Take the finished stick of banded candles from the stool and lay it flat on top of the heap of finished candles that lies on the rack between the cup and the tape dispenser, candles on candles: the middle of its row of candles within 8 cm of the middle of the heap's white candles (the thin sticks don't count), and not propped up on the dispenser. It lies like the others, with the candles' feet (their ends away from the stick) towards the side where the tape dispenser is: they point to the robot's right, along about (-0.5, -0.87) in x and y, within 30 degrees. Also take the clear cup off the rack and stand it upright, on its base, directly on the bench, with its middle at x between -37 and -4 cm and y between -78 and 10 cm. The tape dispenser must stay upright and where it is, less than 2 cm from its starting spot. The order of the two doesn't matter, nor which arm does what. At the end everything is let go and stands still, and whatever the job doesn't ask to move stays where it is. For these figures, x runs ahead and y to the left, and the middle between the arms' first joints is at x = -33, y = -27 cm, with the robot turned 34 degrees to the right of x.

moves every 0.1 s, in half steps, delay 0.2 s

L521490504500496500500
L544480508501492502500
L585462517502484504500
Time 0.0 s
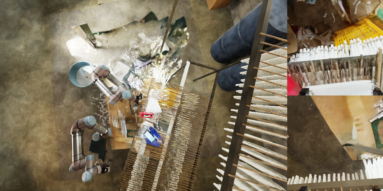C586 R406778065544587477543502590088 L494778250545587480541499591088

L618450523500476504500
L656440531500470506500
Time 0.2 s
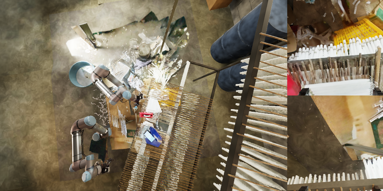C586 R406778065544587477543502590088 L497777250545587481540499592088

L679436537500464506500
L699440542500462506500
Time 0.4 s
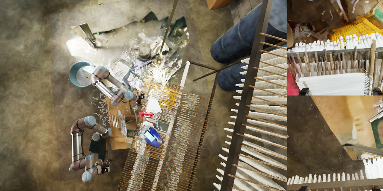C586 R406778065544587477543502590088 L504774252545588483535500594088

L711444545500460506500
L715454546501460508500
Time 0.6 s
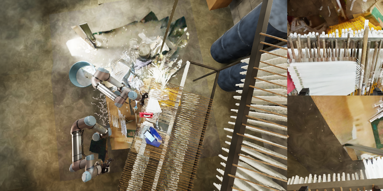C586 R406778065544587477543502590088 L518769254545588488526500597088

L718462547501460508500
L702472545501464508500
